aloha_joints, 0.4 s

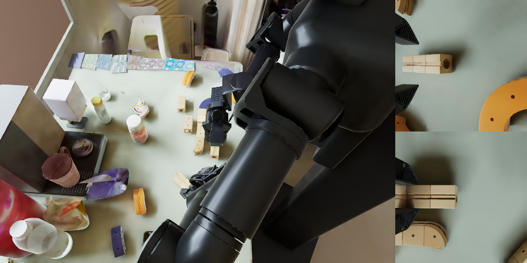R joints -38 -13 97 -101 42 66 73, 221 35 45, -1 0 -100, 89 46 -1, 33. L joints -15 79 -85 -127 -107 -1 -44, 194 257 73, 45 -10 -89, 22 98 0, 61. Camera -10 539 986, 28 -45 -85, -85 -53 0
[-0.270, 1.380, -1.483, -2.225, -1.870, -0.013, -0.769, 0.59, -0.658, -0.236, 1.700, -1.756, 0.739, 1.151, 1.266, 0.32]

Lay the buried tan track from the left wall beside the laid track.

[-0.282, 1.275, -1.469, -2.090, -1.863, -0.028, -0.734, 0.60, -0.640, -0.225, 1.684, -1.702, 0.717, 1.109, 1.226, 0.22]
